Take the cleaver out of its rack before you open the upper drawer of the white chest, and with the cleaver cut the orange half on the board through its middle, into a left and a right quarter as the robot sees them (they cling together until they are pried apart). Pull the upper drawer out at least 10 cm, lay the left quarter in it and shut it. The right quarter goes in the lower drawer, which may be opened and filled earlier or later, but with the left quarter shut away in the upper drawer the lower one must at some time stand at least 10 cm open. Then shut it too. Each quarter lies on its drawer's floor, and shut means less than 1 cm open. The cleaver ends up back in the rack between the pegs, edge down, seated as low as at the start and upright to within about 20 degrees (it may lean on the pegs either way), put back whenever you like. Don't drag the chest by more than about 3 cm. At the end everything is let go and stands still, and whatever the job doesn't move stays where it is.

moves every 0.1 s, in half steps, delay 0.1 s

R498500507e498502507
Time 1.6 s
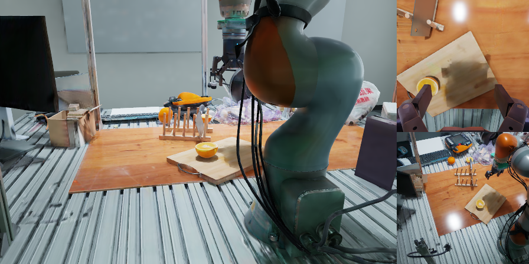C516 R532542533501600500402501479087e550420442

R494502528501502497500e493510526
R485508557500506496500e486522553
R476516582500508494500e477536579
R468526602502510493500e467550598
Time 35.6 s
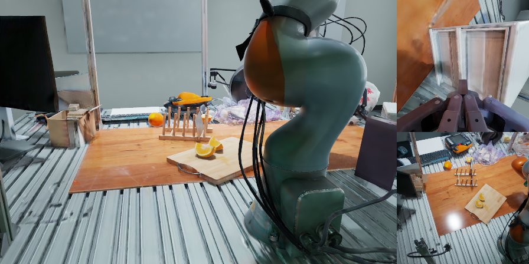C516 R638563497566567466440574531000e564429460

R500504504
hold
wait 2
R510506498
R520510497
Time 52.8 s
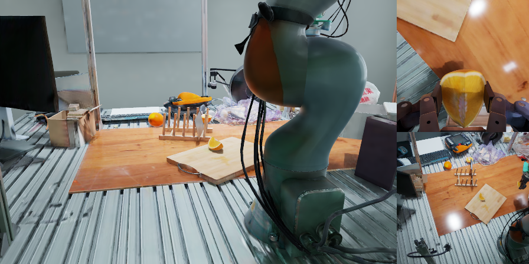C516 R594544510501600500459500409057e558415424

R658514465e550510526
R648514456501506502490e550510519
R633512451501506502490e548510514
R613510453500506500490e544508509
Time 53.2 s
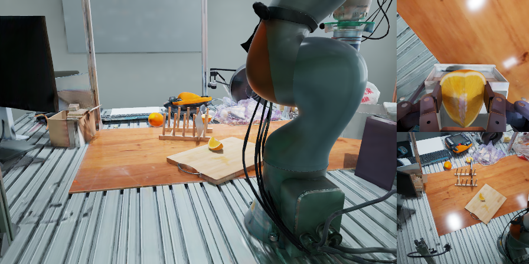C516 R622546503500600500458500409057e567417428

R582510462e536508505
R549508477e525506503
R522506490e512504504
R506504498
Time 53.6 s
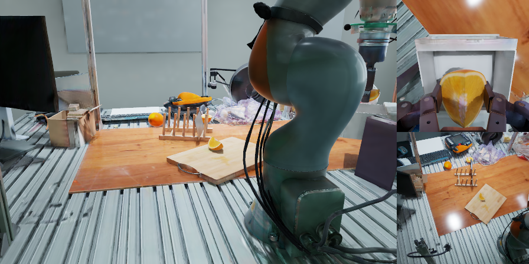C516 R634547497500600500457500410057e571418428

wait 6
R500502500
R502504499
R500506500
R499506498
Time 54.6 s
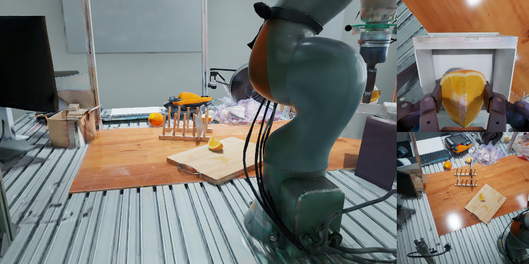C516 R634547498500600500457501410057e572418429

R499506498
R500506500
R500506500
R499506498
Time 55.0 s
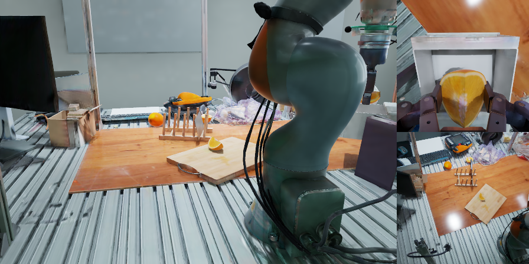C516 R634549498500600500457500410057e572418429

R499504498
R500504500
R500506500
R500506500
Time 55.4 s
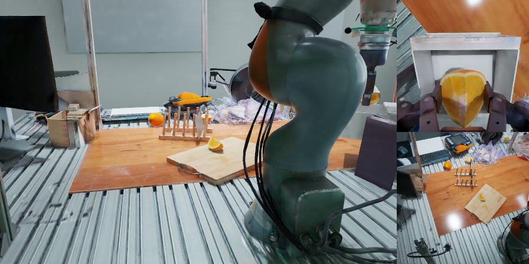C516 R634549498500600500457500410057e572418429

R499506498
R500506500
R499506498
R499506498
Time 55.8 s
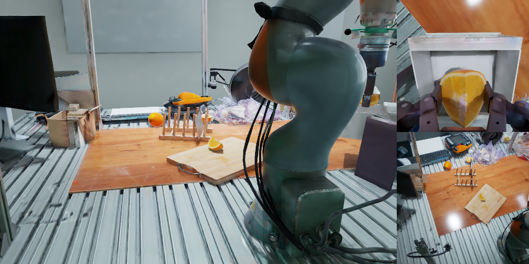C516 R634550498500600500457500410057e573418430

R500506500
R500506500
R500506500
R499506498
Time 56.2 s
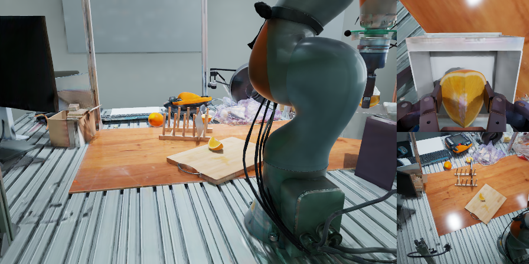C516 R634551498500600500457500410057e573418430

R499506498
R499506498
R500504500
R500504500
